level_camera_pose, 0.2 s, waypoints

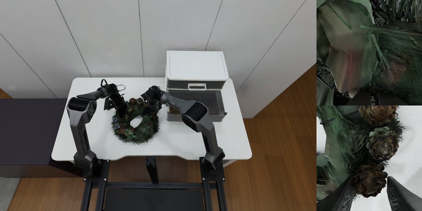R -21 939 479, 0 100 0, 78 0 62, 38. L -187 990 497, 34 92 -22, -12 27 96, 2. Camera 1040, 1 87 49, 100 -1 0
R495735370500600500578500562038 L453747374534592478488527596002

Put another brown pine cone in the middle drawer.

R494733370498600502579500562000 L450753370530592473489531594003
